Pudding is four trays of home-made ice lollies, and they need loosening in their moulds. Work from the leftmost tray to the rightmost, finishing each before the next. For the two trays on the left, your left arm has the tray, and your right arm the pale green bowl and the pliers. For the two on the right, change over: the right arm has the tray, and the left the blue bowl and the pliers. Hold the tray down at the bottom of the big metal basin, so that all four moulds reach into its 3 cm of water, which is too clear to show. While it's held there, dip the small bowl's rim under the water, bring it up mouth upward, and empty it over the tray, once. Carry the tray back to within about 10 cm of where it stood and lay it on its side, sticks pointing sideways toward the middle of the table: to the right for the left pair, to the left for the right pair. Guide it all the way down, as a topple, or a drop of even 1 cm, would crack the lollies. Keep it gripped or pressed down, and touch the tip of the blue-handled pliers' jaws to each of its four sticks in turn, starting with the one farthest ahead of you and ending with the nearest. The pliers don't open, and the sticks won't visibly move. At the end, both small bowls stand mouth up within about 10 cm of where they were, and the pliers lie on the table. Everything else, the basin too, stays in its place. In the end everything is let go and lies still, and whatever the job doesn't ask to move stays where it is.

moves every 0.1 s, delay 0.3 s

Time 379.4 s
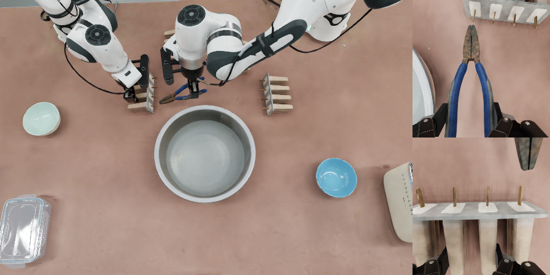C572 R422758379505600499504499400061e365599416 L480735371492600496484502599065e595625396

R500503501 L495501498
R500503501 L497501499
R500503501
R500503501
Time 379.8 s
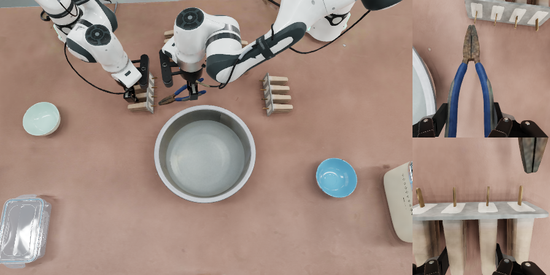C572 R422758379505600499504499400061e365599416 L479735370492600498483500599065e594626395

R500503501
R500503501
R500503501
R500503501 L499499499
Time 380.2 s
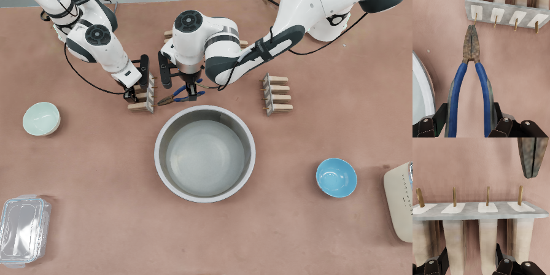C572 R422758379505600499504499400061e365599416 L478735370492600499483499599065e593627395

R500503501 L497499498
R500503501 L492498497
R500503501 L487498495
R500503501 L485501494
R500503501 L484504494501501500490
R500503501 L487509496
R500503501 L491513497
R500503501 L494515498
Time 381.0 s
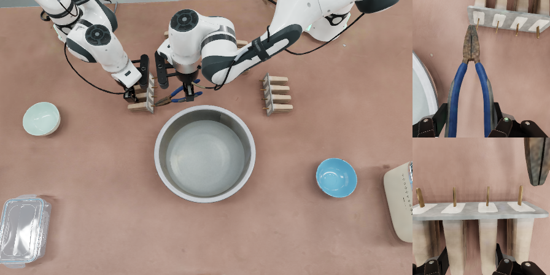C572 R422758379505600499504499400061e365599416 L475734368492600498483500599065e591629395

R500503501 L497514498
R500503501 L497511498
R500503501 L497507498
R500503501 L498505500
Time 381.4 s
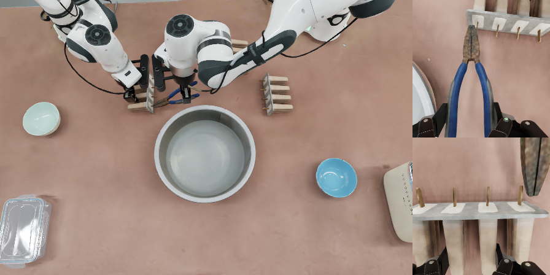C572 R422758379505600499504499400061e365599416 L474737368493600500484499599065e589631394

R500503501 L499504503
R500503501 L500504505
R500503501 L501504507
R500503501 L501504508
R500503501 L502504509
R500503501 L502504509
R500503501 L502504509
R500503501 L502504509
R500503501 L502504509
R500503501 L502504509
R500503501 L503503507
R500503501 L504501500
